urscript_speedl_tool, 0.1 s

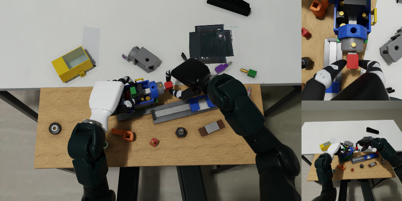R 55 898 318, -50 86 -7, -26 -8 96, 17, tips 7 77 187, 23 116 185, 7 87 132, -14 98 127, -34 112 121. L -44 862 291, 72 59 36, -26 -24 93, 28, tips 11 101 183, 1 136 195, 15 94 146, 37 102 140, 57 114 131. Camera 1017, 0 96 29, 100 0 0

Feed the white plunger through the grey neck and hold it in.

speedl(in_tool([-0.022, -0.008, -0.015, 0.00, 0.02, -0.02]), a=5) # right
rq_move(255) # right
set_thumb([0.000, 0.000, 0.000]) # right
set_index([0.000, 0.000, 0.000]) # right
set_middle([0.000, 0.000, 0.000]) # right
set_ring([0.000, 0.000, 0.000]) # right
set_little([0.000, 0.000, 0.000]) # right
speedl(in_tool([0.003, -0.008, -0.042, 0.04, 0.01, -0.01]), a=5) # left
rq_move(167) # left
set_thumb([0.000, 0.000, 0.000]) # left
set_index([0.000, 0.000, 0.000]) # left
set_middle([0.000, 0.000, 0.000]) # left
set_ring([0.000, 0.000, 0.000]) # left
set_little([0.000, 0.000, 0.000]) # left
